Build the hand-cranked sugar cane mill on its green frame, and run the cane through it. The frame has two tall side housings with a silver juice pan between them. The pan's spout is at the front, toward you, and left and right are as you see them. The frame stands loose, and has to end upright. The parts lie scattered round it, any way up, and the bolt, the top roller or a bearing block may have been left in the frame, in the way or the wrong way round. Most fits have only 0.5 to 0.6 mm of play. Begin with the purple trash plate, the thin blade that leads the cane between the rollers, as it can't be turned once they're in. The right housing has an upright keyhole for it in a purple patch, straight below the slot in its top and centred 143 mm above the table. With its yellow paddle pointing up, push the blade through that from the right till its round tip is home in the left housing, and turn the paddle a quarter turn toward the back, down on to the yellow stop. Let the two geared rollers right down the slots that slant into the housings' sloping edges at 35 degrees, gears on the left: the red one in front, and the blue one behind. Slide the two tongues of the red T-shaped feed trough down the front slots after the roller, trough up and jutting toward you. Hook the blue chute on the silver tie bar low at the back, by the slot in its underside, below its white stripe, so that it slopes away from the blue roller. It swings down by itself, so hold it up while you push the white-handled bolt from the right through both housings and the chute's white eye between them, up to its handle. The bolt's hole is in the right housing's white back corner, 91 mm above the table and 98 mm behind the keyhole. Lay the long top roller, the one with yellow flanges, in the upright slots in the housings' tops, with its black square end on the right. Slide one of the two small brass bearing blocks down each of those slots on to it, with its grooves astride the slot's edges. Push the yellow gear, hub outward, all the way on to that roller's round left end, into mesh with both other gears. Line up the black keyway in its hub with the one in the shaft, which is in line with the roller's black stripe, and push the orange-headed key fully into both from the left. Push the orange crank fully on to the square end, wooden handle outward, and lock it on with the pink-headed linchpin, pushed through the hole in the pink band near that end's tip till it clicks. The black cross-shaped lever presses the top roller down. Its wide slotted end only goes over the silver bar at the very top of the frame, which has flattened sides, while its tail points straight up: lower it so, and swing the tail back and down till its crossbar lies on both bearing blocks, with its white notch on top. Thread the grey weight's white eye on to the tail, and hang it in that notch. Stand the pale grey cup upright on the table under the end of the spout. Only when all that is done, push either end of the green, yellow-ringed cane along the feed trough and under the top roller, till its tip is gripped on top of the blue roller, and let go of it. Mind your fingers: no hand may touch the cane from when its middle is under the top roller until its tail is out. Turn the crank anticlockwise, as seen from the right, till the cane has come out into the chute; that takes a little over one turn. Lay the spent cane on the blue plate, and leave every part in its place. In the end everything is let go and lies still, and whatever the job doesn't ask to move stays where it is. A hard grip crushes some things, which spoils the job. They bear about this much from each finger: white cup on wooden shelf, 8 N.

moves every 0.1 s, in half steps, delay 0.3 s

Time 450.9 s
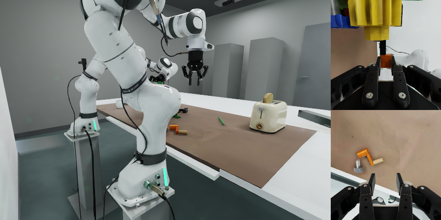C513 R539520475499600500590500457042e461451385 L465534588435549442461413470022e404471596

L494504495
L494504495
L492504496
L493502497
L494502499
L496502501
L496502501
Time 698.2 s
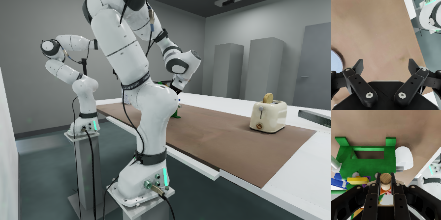C513 R503546518460575554421502439020e459450399 L413520604500600500403500475087e300469569

R552542544
R556534546
R558528550
R562518552
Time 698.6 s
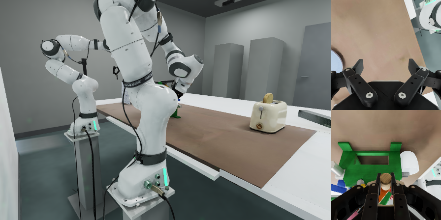C513 R507552521459574553421500439020e467447405 L413520604500600500403500475087e300469569

R565510555
R567502556
R568492557
R568482557
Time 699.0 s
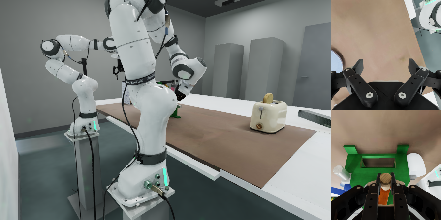C513 R511555525458574552421499439020e475446410 L413520604500600500403500475087e300469569

R568474557
R566464557
R565456555
R560446551
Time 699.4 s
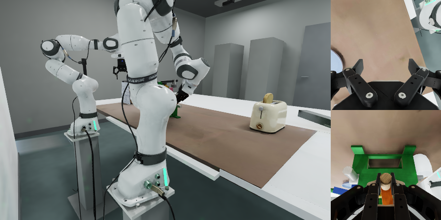C513 R516555529458575551422499438020e481446414 L413520604500600500403500475087e300469569

R552440547
R542436539
R532436532
R520438522
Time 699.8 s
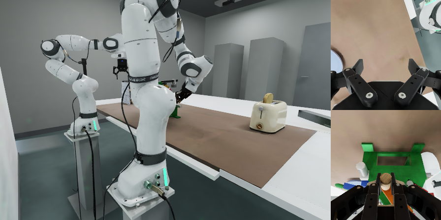C513 R521552532459575551422500438020e485446416 L413520604500600500403500475087e300469569

R514438517
R507438510
R502434506
R499448506
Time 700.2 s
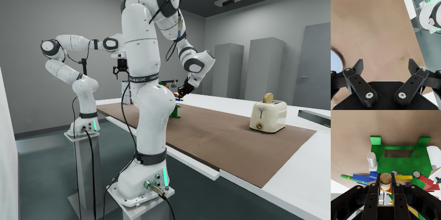C513 R526544536460575553421501438020e486446415 L413520604500600500403500475087e300469569

R498462504
R499476506
R499486506
R500490507
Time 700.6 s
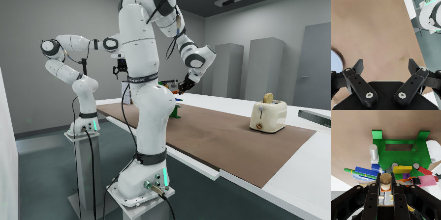C513 R526537536460574553421502438020e483446414 L413520604500600500403500475087e300469569

R500490507
R500490507
R502492506
R502494506
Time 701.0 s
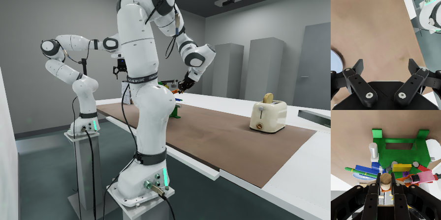C513 R526536536460575553421502438020e482446414 L413520604500600500403500475087e300469569

R503496508
R503498508
R503498508
R503498508
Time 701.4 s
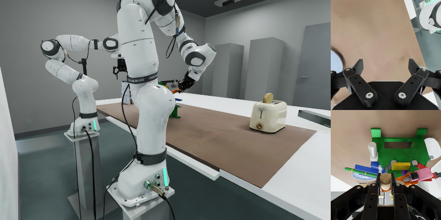C513 R526535536459575553421500439020e482446414 L413520604500600500403500475087e300469569

R503498508
R503498508
R502500503
R500500500
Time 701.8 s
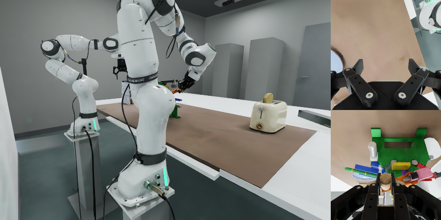C513 R526535536459575553421500439020e482446414 L413520604500600500403500475087e300469569

R500500500500500500525
R500500500500500500525
R500500500500500500525
R499504496500500500517
R496516491
R495520486
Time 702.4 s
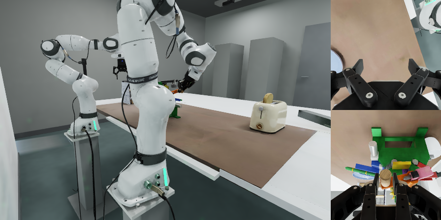C513 R526534537459574553421500439035e482446414 L413520604500600500403500475087e300469569

R497520488
R497516488
R499510491
R499504496
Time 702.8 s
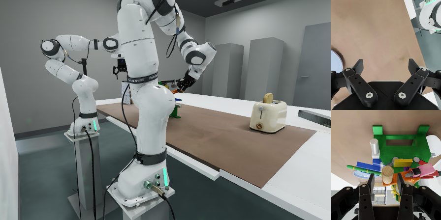C513 R526533537459574553421500439045e483446414 L413520604500600500403500475087e300469569

hold
hold
R509482489 L514490495500484500466
R517468479 L529480490503468501466
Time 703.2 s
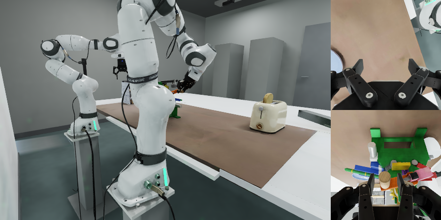C513 R525535536459574552421499439045e483446414 L413520604500600500403500475087e300469569

R528446464 L543474485506456501469
R536426451 L550474485507450503485
R534430455498500497500 L545482491508458504500
R542432452489496488500 L548486496507456503500
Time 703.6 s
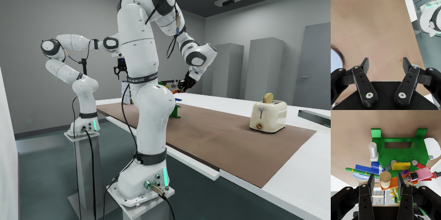C513 R527534535458574553421499439045e482446413 L415518603501600500405500469061e301468569

R548436453482492481500 L552488498507454503500
R543444461481494484500 L545490498506458501500
R550446453476492480500 L554492497506454501500
R554450441473490475500 L564492497506450498500
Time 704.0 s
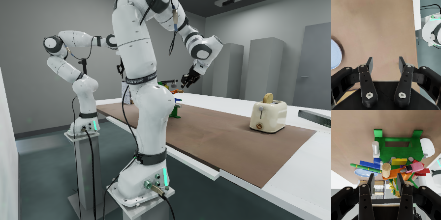C513 R532526529459575552422501437045e479445411 L421515600499600502413500451053e308462567

R544462451476494480500 L553494500504460499500
R542464442474494477500 L560496500504456499500
R541470428471492472500 L570496500504452499500
R541476411466490468500 L584498498504444499500
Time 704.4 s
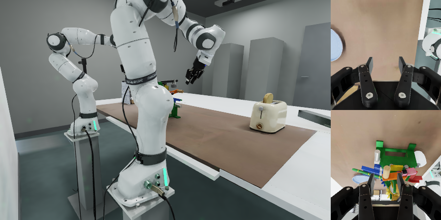C513 R539519522465584541427503432045e478446411 L429514598498600503424500435053e315457565

R540478402465490466500 L594500499503442501500
R528482425475494474500 L573502501503456501500
R522490422475494474500 L576506504501458502500
R520500413474492472500 L578506504500456500500
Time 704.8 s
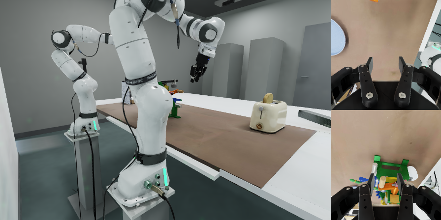C513 R545517512475593527432503426045e477446410 L438513597498600503439501421053e324453564

R517504418476492475500 L568502504502460499500
R511514410477490474500 L573504503500460500500
R505522402476490473500 L574506502500458500500
R502526397476490473500 L577506503499458498500
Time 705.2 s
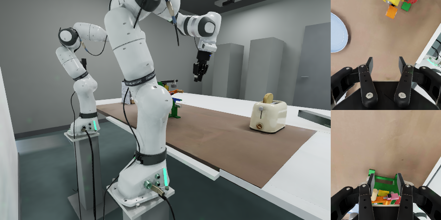C513 R548516502485598515436502423045e472446409 L449514596496600502455500410053e336448563

R501518420482494478500 L585510504497456499500
R501508446489498484500 L593514504494454499500
R505502468494500487500 L584512505496458501500
R511500480496502491500 L589514507494458502500
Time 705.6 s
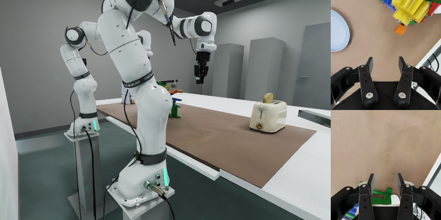C513 R549519491493600504441499419045e466448407 L459516595496600499472498404053e347446564

R513500487496502491500 L592516507494456502500
R514498488497502492500 L585514507494460502500
R510498490497502492500 L588516508494460502500
R505498494498502494500 L592518507491458501500
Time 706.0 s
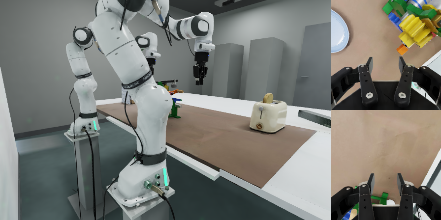C513 R548520487496600501442499418045e462449406 L469518595495600495487494401053e358446565

R502498496 L585514507491460501500
L589518509491460501500
L594520510489458502500
L587518510491462504500
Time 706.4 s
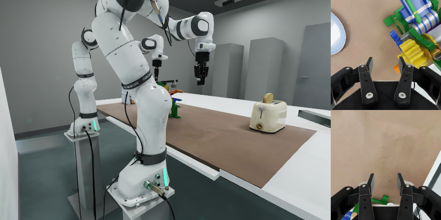C513 R549520486499600500442499419045e461449406 L482521594495599489505489401053e370447566

L591520513489460505500
L591522513487460506500
L584518513487462506500
L584520513487462509500
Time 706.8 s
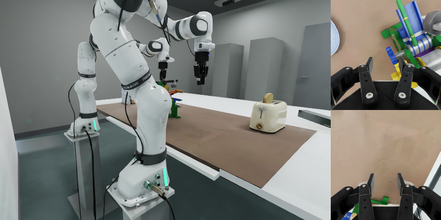C513 R549520485501600500442500419045e460450406 L496526594497598481524483404053e384451569

L587522513487462509500
L584522513487462509500
L588526512487462509500
L584526513487464509500
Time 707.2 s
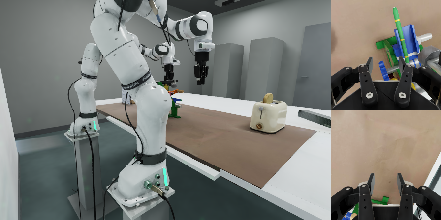C513 R549520485501600500441500419045e460450406 L507530595499597475538477410053e395456571

L577522513487468509500
L561514511490474507500
L543516507495480506500
L529514500496484505500
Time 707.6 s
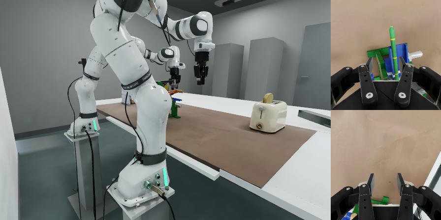C513 R549520485501600500441500419045e460450406 L519536595501595467552472420053e407464575

L518512495498488504500
L513508494498488504500
L510506493499488503500
L511504495499488503500
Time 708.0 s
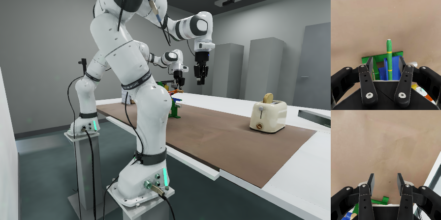C513 R549520485501600500441500419045e460450406 L527541596501593464559470425053e414472577

L513506494500490500500
L515508494500490500500
L514508495500490500500
L512502497500490500500
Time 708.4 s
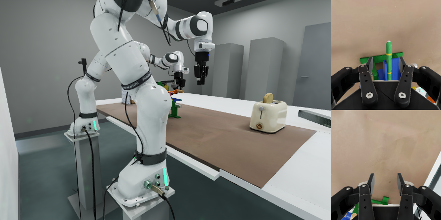C513 R549520485500600500441500419045e460450406 L527544595500593462561470427053e416473578

L511498498500490500500
L509492499502490499500
L507490500502490499500
L507490500502490499500
